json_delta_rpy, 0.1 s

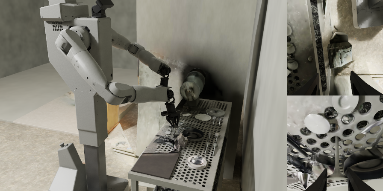R 609 -16 67, 32 -26 -91, 65 76 2, 28. L 453 272 137, -3 -18 -98, -99 14 1, 44. Base. Head 0 52. Camera 890 -1572 849, -29 90 -34, 95 30 0

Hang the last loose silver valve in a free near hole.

{"right": {"position": {"x": -1.6, "y": 1.3, "z": -2.8}, "rotation": {"roll": 1.0, "pitch": 1.1, "yaw": 0.1}, "grip": 0.27}}
